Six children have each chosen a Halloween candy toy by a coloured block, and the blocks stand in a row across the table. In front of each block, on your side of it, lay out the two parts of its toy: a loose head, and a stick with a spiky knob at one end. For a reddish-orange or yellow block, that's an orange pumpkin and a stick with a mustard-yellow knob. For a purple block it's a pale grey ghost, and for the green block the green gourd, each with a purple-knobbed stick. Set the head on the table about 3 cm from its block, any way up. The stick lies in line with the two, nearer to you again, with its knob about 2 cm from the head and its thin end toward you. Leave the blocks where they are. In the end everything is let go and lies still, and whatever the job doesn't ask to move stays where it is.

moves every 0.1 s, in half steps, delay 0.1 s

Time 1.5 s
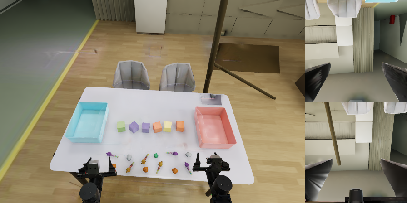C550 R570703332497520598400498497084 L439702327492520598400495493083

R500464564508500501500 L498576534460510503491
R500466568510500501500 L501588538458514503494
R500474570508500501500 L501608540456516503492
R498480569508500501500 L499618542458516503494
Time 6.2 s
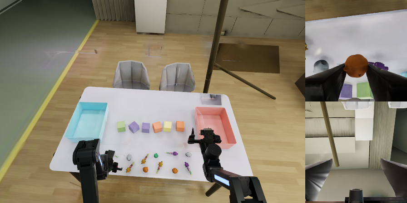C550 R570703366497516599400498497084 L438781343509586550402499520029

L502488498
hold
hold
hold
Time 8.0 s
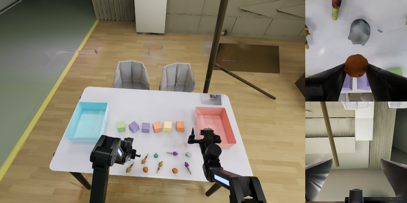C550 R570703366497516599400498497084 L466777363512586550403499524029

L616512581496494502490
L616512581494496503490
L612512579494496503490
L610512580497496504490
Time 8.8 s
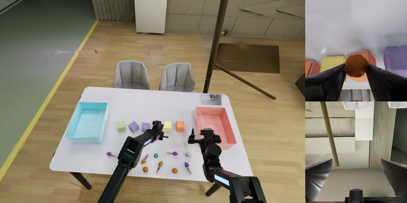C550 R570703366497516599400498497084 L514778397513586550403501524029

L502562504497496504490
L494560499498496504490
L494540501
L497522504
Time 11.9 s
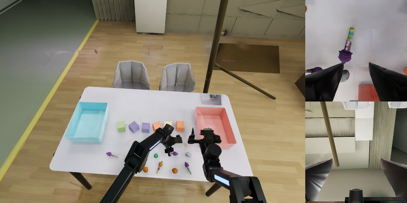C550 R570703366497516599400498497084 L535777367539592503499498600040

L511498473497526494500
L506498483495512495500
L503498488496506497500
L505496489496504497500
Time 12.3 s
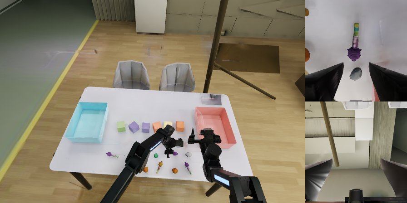C550 R570703366497516599400498497084 L537777365541591497513497599040

L503498490496504497500
L503498490496502497500
L503498494
L502496498
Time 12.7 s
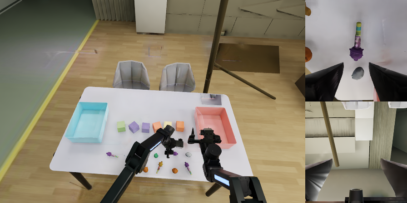C550 R570703366497516599400498497084 L537777363541591495515498599040

L502494500
hold
L500496502
L502494504
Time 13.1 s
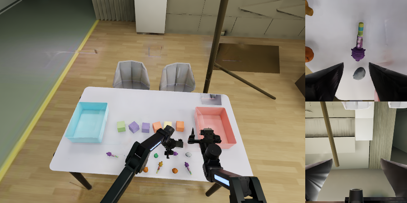C550 R570703366497516599400498497084 L537777363542591494515499599040

L502496504
hold
hold
hold
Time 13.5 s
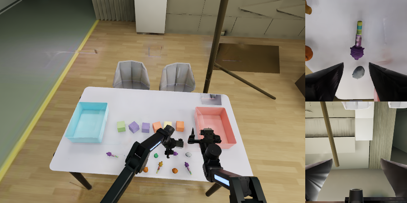C550 R570703366497516599400498497084 L537777363542591495515499599040

hold
L500508500
L498516502
L498542502
L496566502
L494574497
L494564497
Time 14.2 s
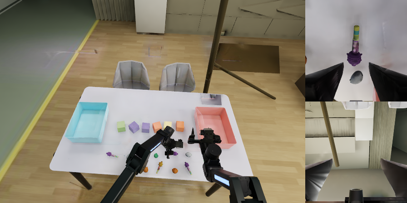C550 R570703366497516599400498497084 L538783364543590495514498599040

L498540500
L498524500
L498514498500502500460
L498512498500502500460
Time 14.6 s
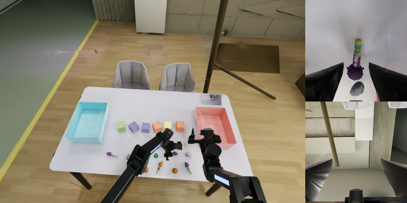C550 R570703366497516599400498497084 L538789364542590495514498599033

L496512497500502502474
L496512497498500502491
L496512497498500502491
L495512495498500502491
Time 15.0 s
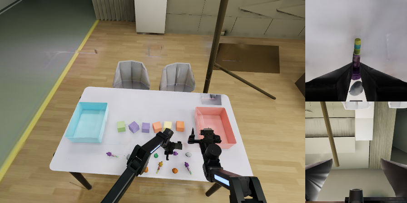C550 R570703366497516599400498497084 L538789365543590496514498599010

L495506495
L495498495
L495474495
L496452497
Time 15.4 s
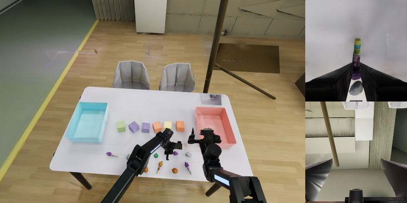C550 R570703366497516599400498497084 L537789364543590495514498599010

L500444502
L505444509
L503468506
L500486500
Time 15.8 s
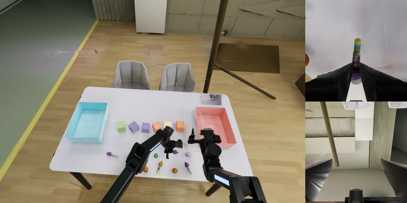C550 R570703366497516599400498497084 L537781364543590495514499599010

L500494500
L502492502
L503490506
L505490505
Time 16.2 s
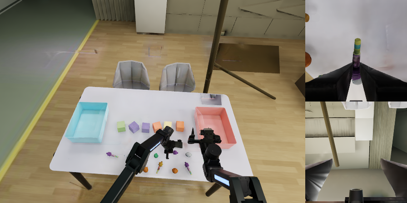C550 R570703366497516599400498497084 L537781363542591494515500599010

L503490506
L502494504
hold
hold
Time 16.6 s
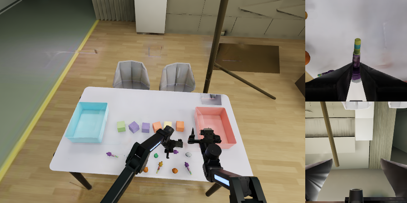C550 R570703366497516599400498497084 L537780364542591495514499599010

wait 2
L496500500500498500491
L492502501500496502491
L470502506499480506491
L449500510497464508491
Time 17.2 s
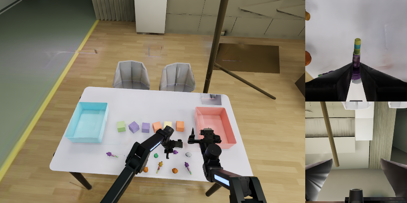C550 R570703366497516599400498497084 L536780363541591495512500599010

L414498520497440510491
L390498527498420514491
L369500532500404514491
L361500533503396512491
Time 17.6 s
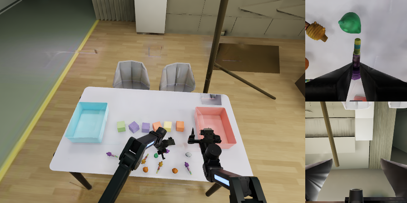C550 R570703366497516599400498497084 L519780364531595505474503596010

L357500531507390505491
L355496533512388503491
L359494533518392496491
L361494533521394493491
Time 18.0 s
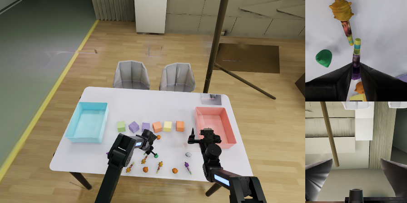C550 R570703366497516599400498497084 L492781367515596524419498559010

L383498530521410491491
L401502528521424491491
L436516520517450494491
L460528517514468496491
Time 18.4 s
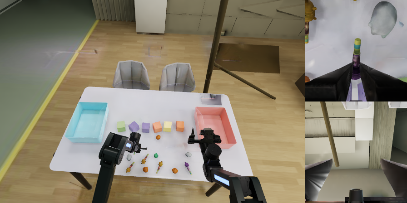C550 R570703366497516599400498497084 L473782371501593538400498509010

L481540510508486499491
L488546503504494500491
L492532503
L495516507
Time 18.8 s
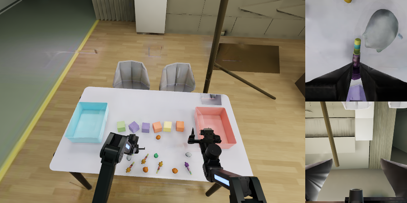C550 R570703366497516599400498497084 L470789372499591541400499500010

L495508505502498502523
L494510499500498502523
L491510495498498502517
L494506497
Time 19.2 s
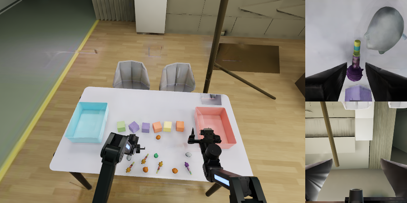C550 R570703366497516599400498497084 L470790373500591542400500500030

L494504499
L494504499
L494502499
L494502499
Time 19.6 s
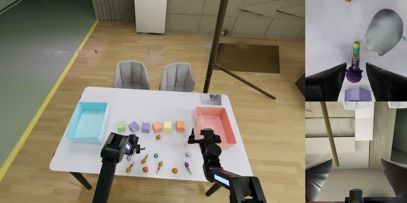C550 R570703366497516599400498497084 L470790373499591541400500500031

hold
hold
hold
hold
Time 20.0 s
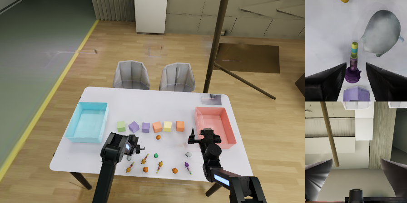C550 R570703366497516599400498497084 L469790373499591542400499499031

hold
R498504500498500498500 L500494500
R496508500 L500488500
R484528498487498495500 L500466500
R471546495477496493500 L500442500
R453580494462494488500 L500440498500502500500
R442604491452492486500 L497454490496506500500
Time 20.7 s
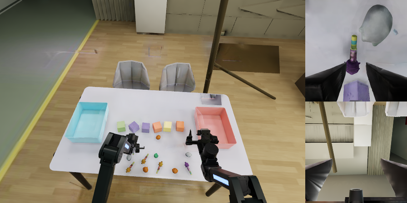C550 R566709365495526597400500495084 L469784372499591542400499499031

R432628486442488485500 L493476477490510501509
R427636482436486484500 L492486471488512501509
R425640479434482484500 L492492469488514501512
R425640477434482486500 L492492467488516501508
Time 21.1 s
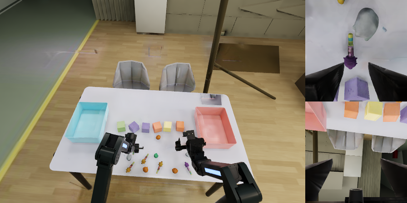C550 R552730363491559580401506485084 L467780368499593537400498504040

R425640477436480487500 L492490467488516499511
R424638475436478487500 L492488467488518499508
R428628472439478491500 L492488469490518499510
R430620472441478493500 L494490470490516499506
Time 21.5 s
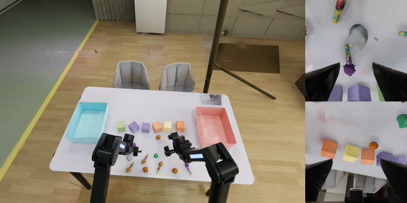C550 R538754361489586550405506469084 L464779362501595530401497513054

R447594474453484496500 L497492476492512499506
R461574474461486497500 L500492482494510497500
R480544480476492499500 L501492490496508497500
R490524483486494500500 L501494494
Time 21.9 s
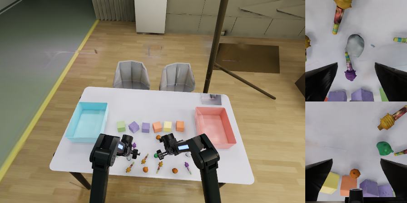C550 R529770358487596524409498460084 L463778358503597526402498519060

R496512486494496499500 L504494498
R497508490 L506494499
R499506492 L506494499
R501506494 L506494499
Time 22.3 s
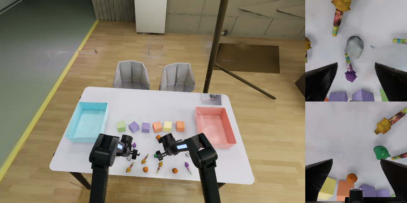C550 R528771357487597521409497458084 L463778357504597525402498520060

R501506492 L504494500
R501504494
R500502496
hold
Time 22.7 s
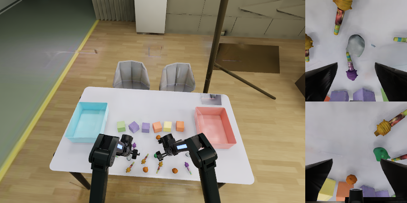C550 R528772357487597520409497458084 L463777357505597525402499521060

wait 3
L500508502
L500516502
L500540502
L500560500
L500562500
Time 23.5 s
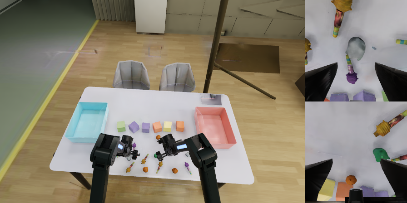C550 R528772357487597520409497458084 L463781357505597525402499521060

L500554504
L501534506
L500520504
L500508504502500500460
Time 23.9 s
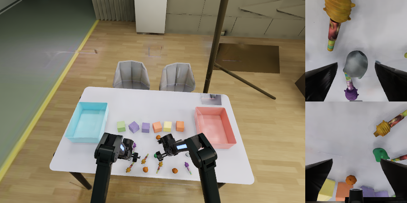C550 R528772357487597520409497458084 L463790357505597525402499521060

L498506502502500500460
L498506500500500500460
L498506500500500500471
L498506498500498500472
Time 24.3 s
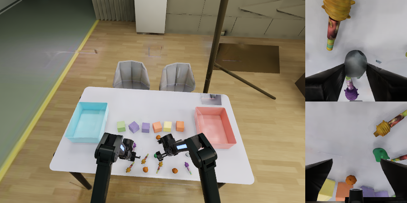C550 R528772357487597520409497458084 L463790357505597526402499521029

L498506496498498500472
L498498498
L498492498
L498470496
L500446496
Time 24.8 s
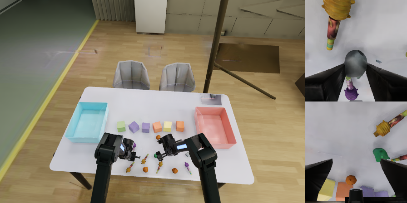C550 R528772357487597520409497458084 L463790357505597525402499521029

L500436504
L500442504
L500466496
L500484496
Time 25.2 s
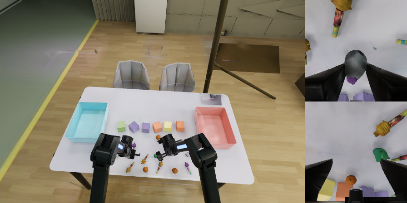C550 R528772357487597520409497458084 L463780358505597525402499521029

L500494498
L500494500
L500494502
L500494502
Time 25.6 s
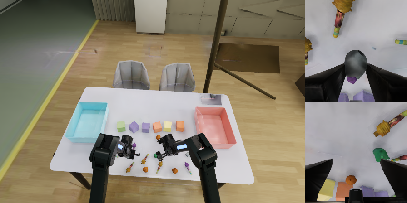C550 R528772357487597520409497458084 L463779357505597524402499521029

L500494502
L500496502
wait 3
L501498506
L501500512
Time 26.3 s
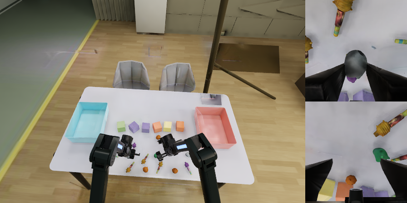C550 R528772357487597520409497458084 L463778357505597525402500521029

L507500541
L510504565
L513508593
L513512611498498502490
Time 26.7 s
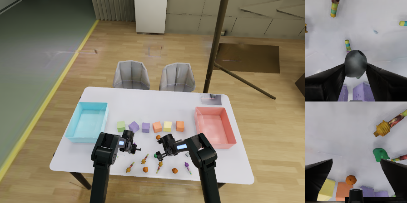C550 R528772357487597520409497458084 L465777368505596526402500520029

L511514611
L510518602
L504534568494498501490
L499550538492498501490
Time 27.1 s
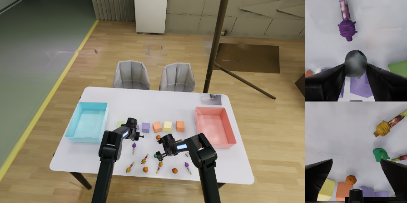C550 R528772357487597520409497458084 L469779391505596528402499520029

L497560510492500501490
L496562498
L498544496
L498528500
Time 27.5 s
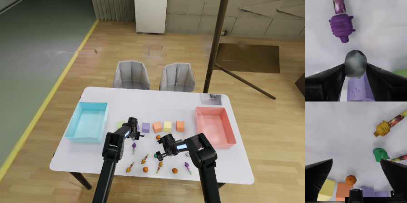C550 R528772357487597520409497458084 L469788394504597525402499519029

L498512504502500500525
L498510504502500500525
L498510500500500500520
L498510498
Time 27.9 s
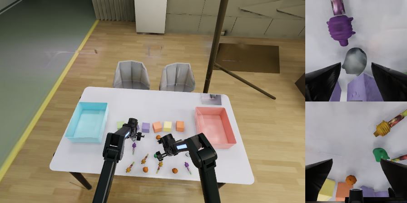C550 R528772357487597520409497458084 L469789394504597525402499519050

L498510498
L498510498
L498508498
L498504500
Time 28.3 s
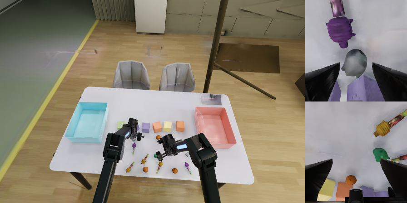C550 R528772357487597520409497458084 L469790394504597525402499519052

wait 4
R498500500500498500500 L500494500
R496500500500494498500 L500488500
R486502500499476492500 L500466498
R475502497499460488500 L498442498500498500500
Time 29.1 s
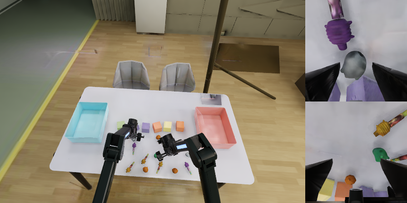C550 R527772357487597520411497455084 L468790394504597524402499519052

R461504495500434480489 L487432495500486496500
R453504494499414474489 L476438487495474495500
R443506493499394472485 L452464465489450489500
R441506491496384470491 L434484452484430486500
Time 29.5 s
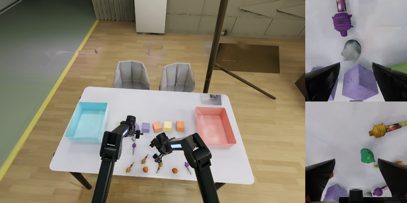C550 R520772358491599515438506422073 L466779392504597524400502509052

R440508489497378472487 L414492440482410484494
R442508487495376472491 L404492437480398484494
R442508487493374477486 L402490435480390486492
R442506487491374479490 L403490433480388488495
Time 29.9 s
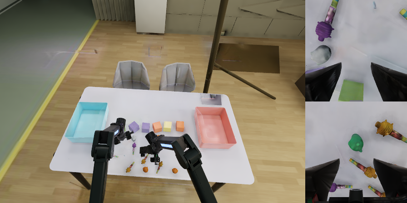C550 R507773359498600509510509401057 L450778382502599513411508454046

R444506487490382481488 L411492432483394492495
R448506484490388483492 L418492437483400494500
R464508482488412487492 L438492451488422497500
R476506485489432491500 L453492461490440499500
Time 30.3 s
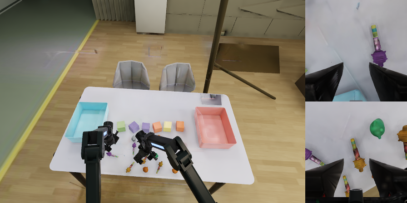C550 R494773361503600505573502432042 L433778372501600504457504410041

R490506487491458495500 L475492477492464501500
R496504486494476497500 L486492486494480503500
R501504488494490499500 L495492491496490502500
R501504490494496499500 L497492492
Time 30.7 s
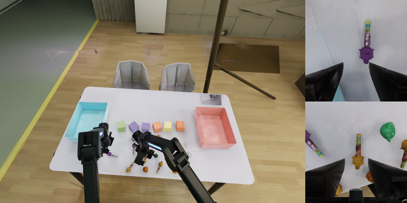C550 R491773361504600504588498452039 L429778369501600501477501403041

R503504490 L497492492
R503504490 L497492492
R503504490 L497492492
R503504492 L497496494
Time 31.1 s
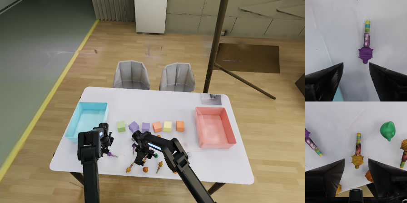C550 R491773360505600503588497453039 L429777369501600500478500402041

R502502496 L498498496
hold
hold
hold
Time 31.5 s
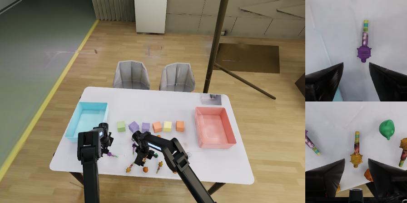C550 R491774360505600501588496453039 L428777368500600499478499402041

hold
R500508500 L507506495
R500516500 L515512488
R500538502 L528536481
R498554504 L536554478
R498558504 L527560487
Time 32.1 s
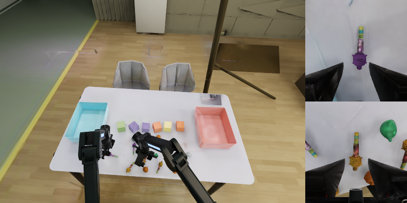C550 R491779359505600501588496453039 L432780365500600499478499402041

R498550504 L511560495
R497530506 L500542502
R497516506 L498524504
R497504504502500502461 L498512504502500500460
